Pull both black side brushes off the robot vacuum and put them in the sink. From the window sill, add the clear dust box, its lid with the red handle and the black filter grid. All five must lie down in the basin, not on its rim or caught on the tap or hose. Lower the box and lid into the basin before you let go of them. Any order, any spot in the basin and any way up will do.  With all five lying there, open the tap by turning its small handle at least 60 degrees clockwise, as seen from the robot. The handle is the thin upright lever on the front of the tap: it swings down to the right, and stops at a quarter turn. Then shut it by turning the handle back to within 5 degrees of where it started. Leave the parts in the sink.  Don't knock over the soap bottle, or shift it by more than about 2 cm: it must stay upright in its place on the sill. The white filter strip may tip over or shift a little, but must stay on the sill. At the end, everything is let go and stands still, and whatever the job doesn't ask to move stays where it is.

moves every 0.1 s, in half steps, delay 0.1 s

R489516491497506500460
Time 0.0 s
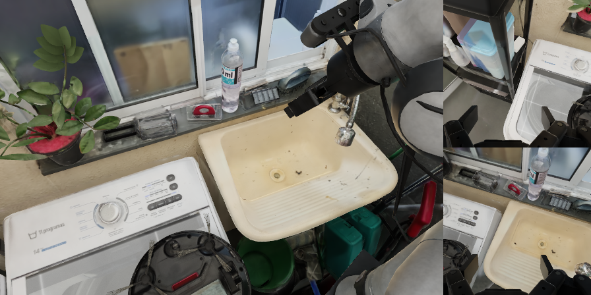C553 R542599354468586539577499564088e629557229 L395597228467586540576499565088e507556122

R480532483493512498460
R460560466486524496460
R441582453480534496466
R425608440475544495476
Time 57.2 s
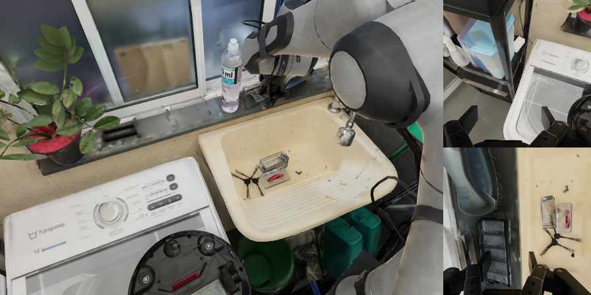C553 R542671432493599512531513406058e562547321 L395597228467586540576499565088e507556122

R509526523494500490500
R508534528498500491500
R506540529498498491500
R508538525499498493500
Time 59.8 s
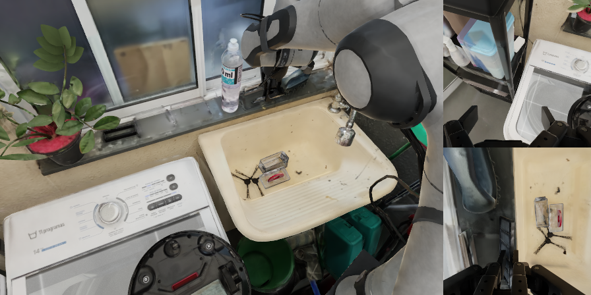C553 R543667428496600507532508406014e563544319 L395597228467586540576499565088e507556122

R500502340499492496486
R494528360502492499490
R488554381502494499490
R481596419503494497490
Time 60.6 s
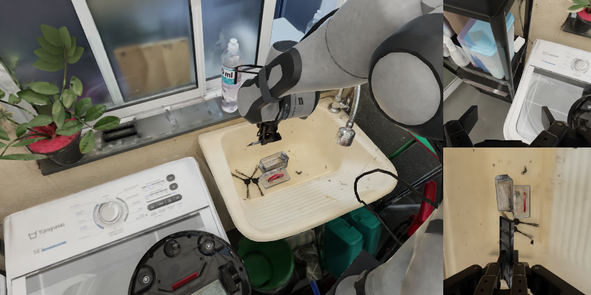C553 R537685395497600502536503407014e563540310 L395597228467586540576499565088e507556122

R465694514503492495490
R468694524503494497490
R471696530504494499490
R482684534
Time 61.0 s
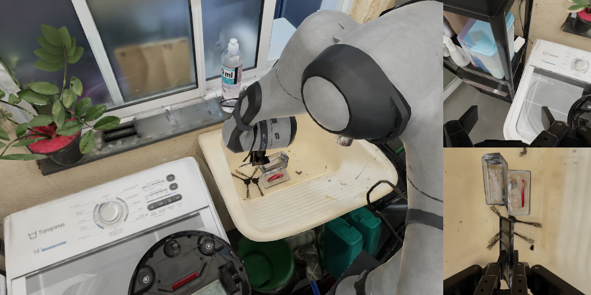C553 R532710391499600501538502408014e552553322 L395597228467586540576499565088e507556122

R489672536
R493646535
R494624534
R493594532
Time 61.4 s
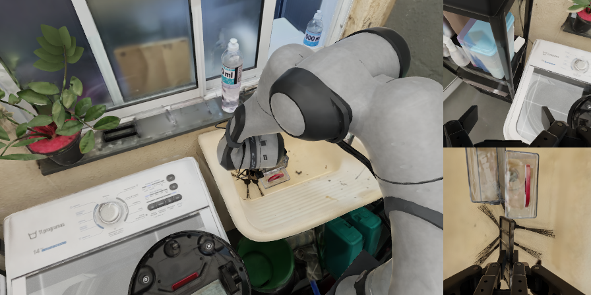C553 R530731392500600501539501408014e546569333 L395597228467586540576499565088e507556122

R493570529
R494546526
R500500500500500500490
hold
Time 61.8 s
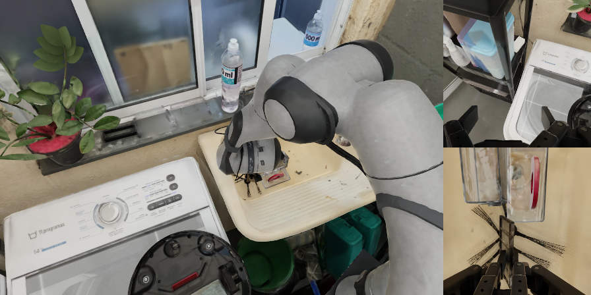C553 R530738394500600502539502408014e545575337 L395597228467586540576499565088e507556122

hold
hold
R502500499500500500535
R502500499500500500535
R502500499500500500534
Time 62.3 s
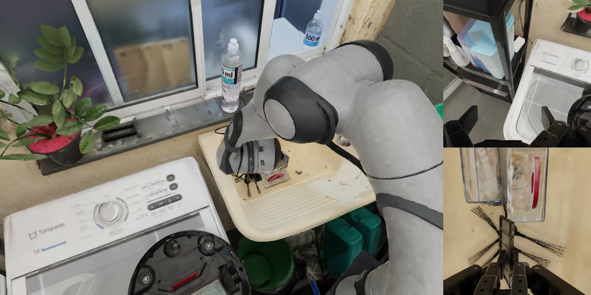C553 R530738394500600502539502408019e545575337 L395597228467586540576499565088e507556122

R502500499500500500525
R502500499500500500516
R502500499500500500508
hold
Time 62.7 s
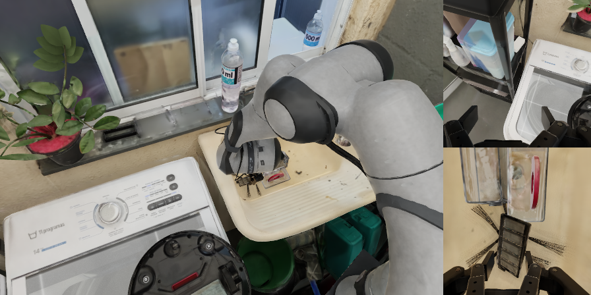C553 R530738394500600502539502408049e545575337 L395597228467586540576499565088e507556122

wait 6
R501478502
R503458500
R507416502
R513382500500502500500
R521348500499506498491
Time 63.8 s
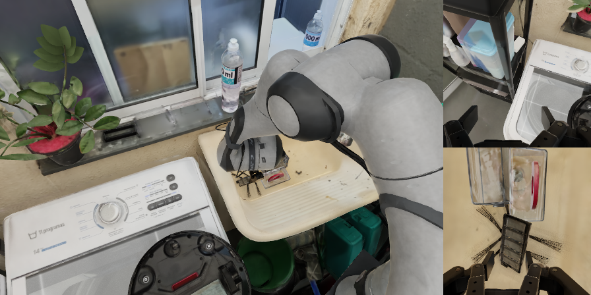C553 R531732395499600503538503408049e547570334 L395597228467586540576499565088e507556122

R526324499499510498491
R535312501502516499493
R542310503502522499500
R552314506502528499500
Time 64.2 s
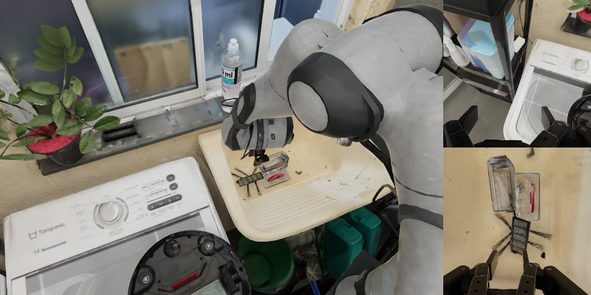C553 R534708398499600504533504406039e551554324 L395597228467586540576499565088e507556122

R559320510503534497500
R560324515504536499500
R561326519504538499500
R559328520504540499500
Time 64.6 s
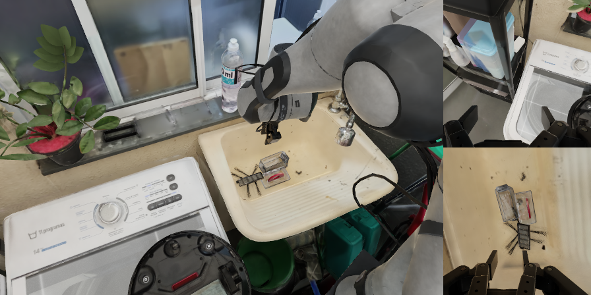C553 R542682402499600506516506402039e562540310 L395597228467586540576499565088e507556122

R562326523506540500500
R570330530507542499500
R578332536508546501500
R593340544510550499500
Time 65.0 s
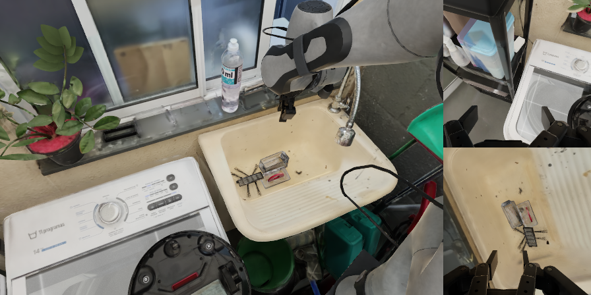C553 R552658405500600508496508400039e578532300 L395597228467586540576499565088e507556122

R605346550511552501500
R626362556513556500500
R641374558513560500500
R657392561513562500500
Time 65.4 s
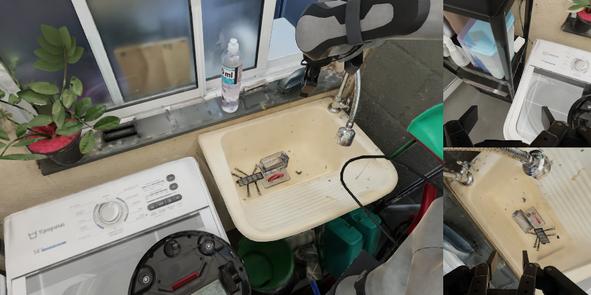C553 R567638411499599512470512405039e592529293 L395597228467586540576499565088e507556122

R665406562514562498500
R672420564514562498500
R677430562514564498500
R675440561514564498500
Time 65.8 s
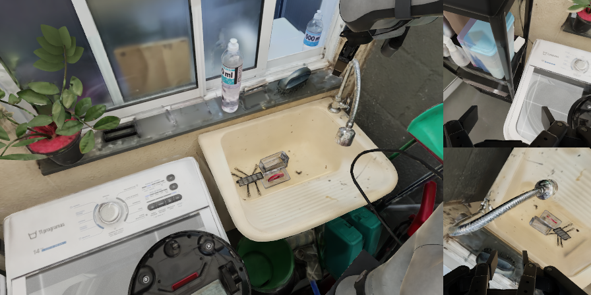C553 R590626418500598518442515420039e599529289 L395597228467586540576499565088e507556122

R674446562513564500500
R651474560511558504500
R631500559511554507500
R601546554509546508500
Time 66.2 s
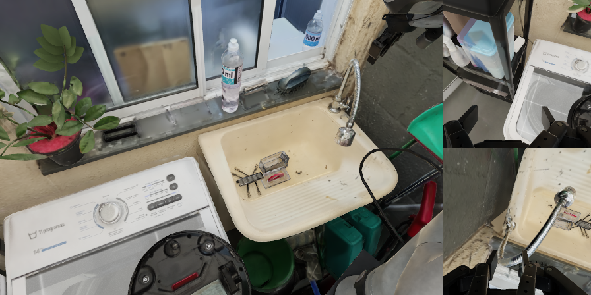C553 R614620422500597523420514441039e600529290 L395597228467586540576499565088e507556122

R579578546509538511500
R556606539508528512500
R545622528508520512500
R538628523506516510500
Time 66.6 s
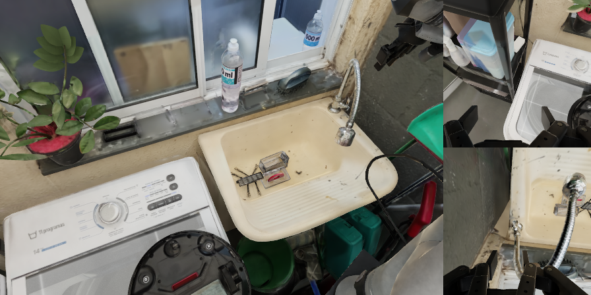C553 R622631424492596526409504458039e594531298 L395597228467586540576499565088e507556122

R534628521508512509500
R522622532511502504500
R512616539514494498500
R500600550516482491500
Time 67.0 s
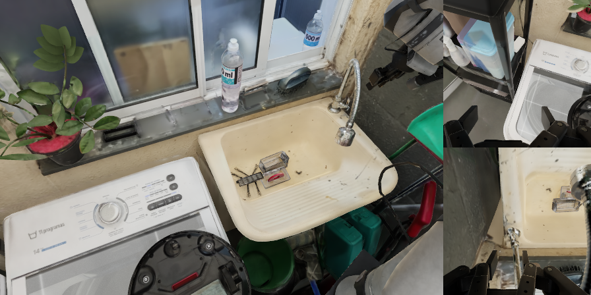C553 R623650424483594530407496462039e588534309 L395597228467586540576499565088e507556122

R490590556520474486500
R482574562521466482500
R479562568523462478500
R488544563519466479500
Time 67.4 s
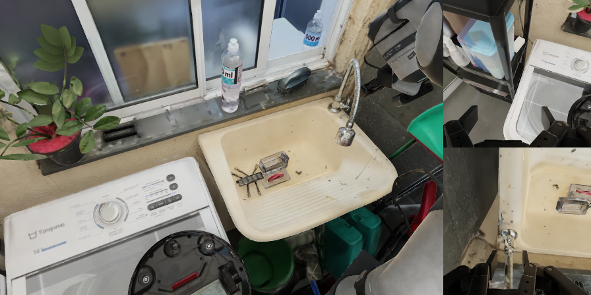C553 R618663429481591537413501451039e584539318 L395597228467586540576499565088e507556122

R495532556516472481500
R508520546511484485500
R517512538508492488500
R520506533505496490500
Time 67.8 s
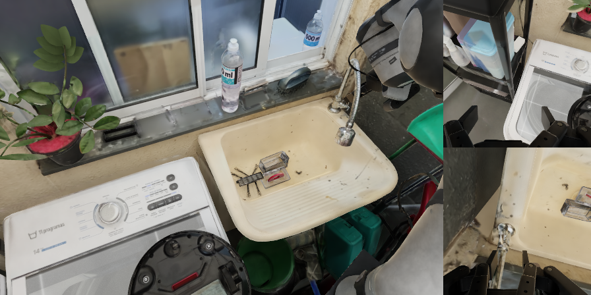C553 R614667433480590540420509441039e583541322 L395597228467586540576499565088e507556122

R519504528504498492500
R519504528504498492500
R518506527502498493500
R517508523503500495500
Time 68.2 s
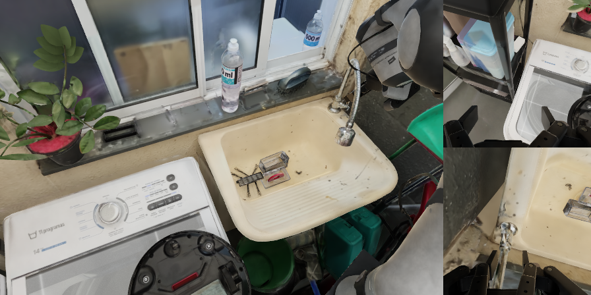C553 R615667434481589541421511440039e583542323 L395597228467586540576499565088e507556122

R511508517
R506506508
hold
hold
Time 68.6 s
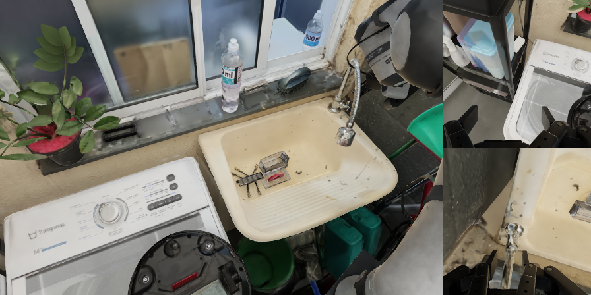C553 R617669437483589542421513440039e582543325 L395597228467586540576499565088e507556122

R499494498
R497494497
R497496497
R497496497
R497496497
R497496497
R497496497
R497496497
R497496497
R497496497
R499498496
R499498496
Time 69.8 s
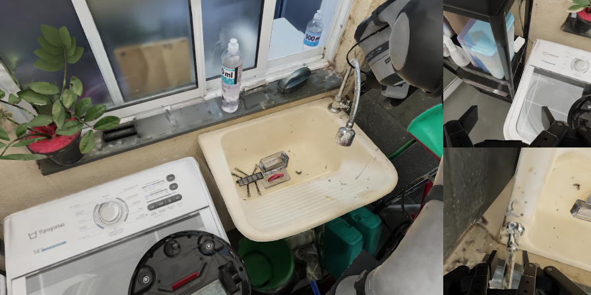C553 R617668437483589542421514440039e582544325 L395597228467586540576499565088e507556122

R498500494
R498502494
R499502496
hold
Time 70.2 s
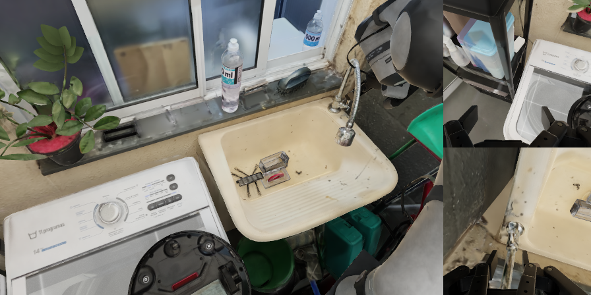C553 R617668437483589542421514440039e582543325 L395597228467586540576499565088e507556122

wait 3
R501516502
R504530505
R504548507
R508562512
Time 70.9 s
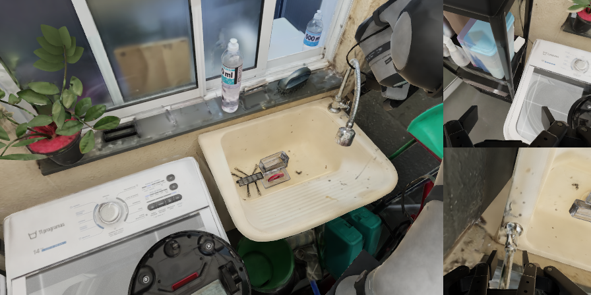C553 R616669436482589543421513440040e582544325 L395597228467586540576499565088e507556122

R510566515
R511562519
R512548524
R514536525
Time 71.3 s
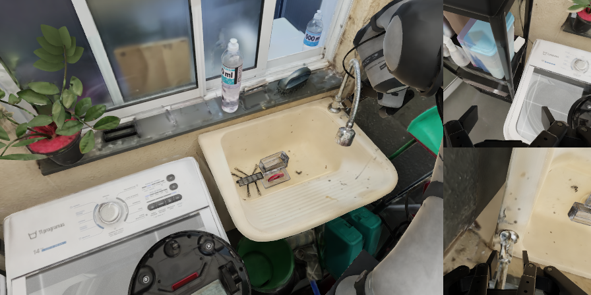C553 R616676435481589542421512440040e582546328 L395597228467586540576499565088e507556122

R512526524
R512518524
R513516521499502496460
R513514521499502496460
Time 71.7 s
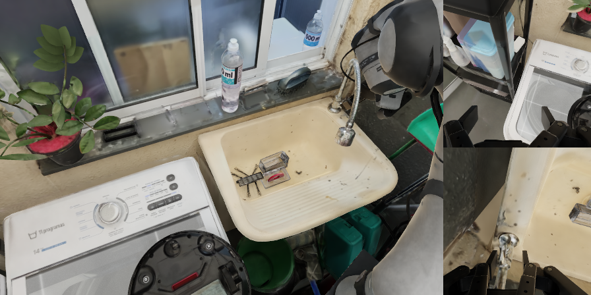C553 R616678436482589542421512439038e582547330 L395597228467586540576499565088e507556122

R513514518499502496463
R510516515500502497473
R505516509499500498482
R500500500
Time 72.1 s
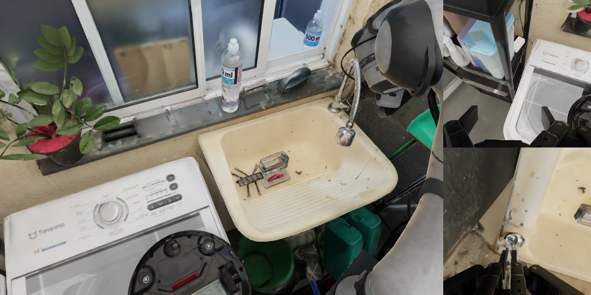C553 R618678438483589542421514440010e582548331 L395597228467586540576499565088e507556122

hold
hold
R500500500500500500514
R501500502498506504500
R503502503498512510500
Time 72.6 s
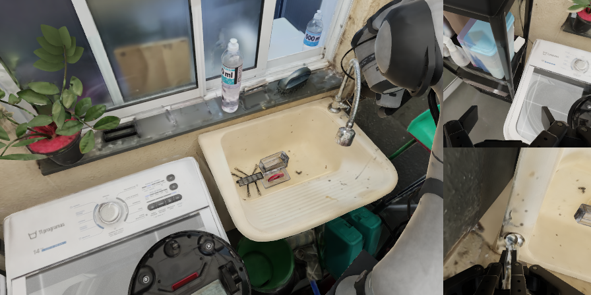C553 R618678438483589542421514440014e582549331 L395597228467586540576499565088e507556122

R502504506496526517492
R504504507495536525486
R501506510495542531489
R503506513494546534500
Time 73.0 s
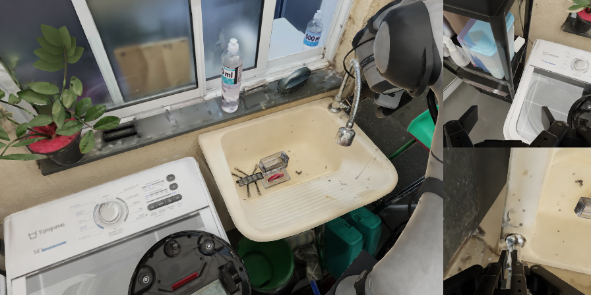C553 R618679438482589543414507449011e582549332 L395597228467586540576499565088e507556122

R507504515493548535500
R510504515493548535500
R510502515493548535500
R512502514493548535500
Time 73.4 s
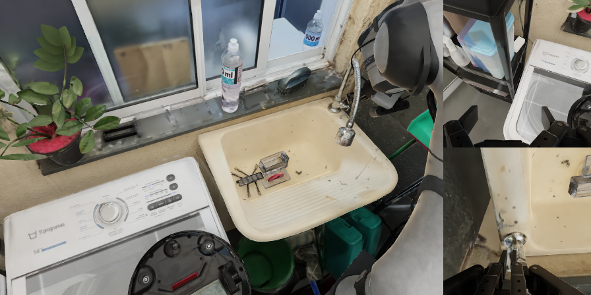C553 R619679439479587544405492470010e583550333 L395597228467586540576499565088e507556122

R512502514493550535500
R513502515493550535500
R514504517493550532500
R516506515493550532500
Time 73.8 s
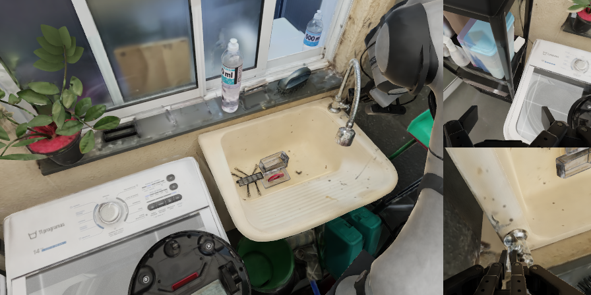C553 R620680440475585546403476493010e584551334 L395597228467586540576499565088e507556122

R517508517493552532500
R517510517492552531500
R520512517491552529500
R520514517489552528500
